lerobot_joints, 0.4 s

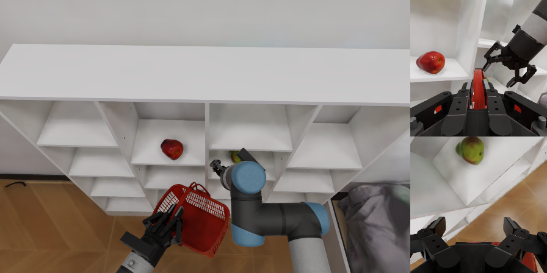R joints -178 -98 100 -114 -83 47, 513 -65 148, 37 13 -92, -61 -71 -35, 84. L joints -244 -130 148 -189 -55 -17, 385 85 203, 87 -48 -12, -45 -87 20, 14. Camera 155 -7 971, 54 1 -84, 2 -100 0
{"right_j1.pos": -177.8, "right_j2.pos": -97.8, "right_j3.pos": 99.5, "right_j4.pos": -114.3, "right_j5.pos": -83.1, "right_j6.pos": 46.7, "right_grip.pos": 99, "left_j1.pos": -244.0, "left_j2.pos": -130.4, "left_j3.pos": 147.8, "left_j4.pos": -188.6, "left_j5.pos": -55.0, "left_j6.pos": -16.9, "left_grip.pos": 17}

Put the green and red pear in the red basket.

{"right_j1.pos": -182.6, "right_j2.pos": -96.9, "right_j3.pos": 110.6, "right_j4.pos": -137.3, "right_j5.pos": -84.4, "right_j6.pos": 24.1, "right_grip.pos": 99, "left_j1.pos": -244.0, "left_j2.pos": -130.4, "left_j3.pos": 147.8, "left_j4.pos": -188.6, "left_j5.pos": -55.0, "left_j6.pos": -16.9, "left_grip.pos": 0}
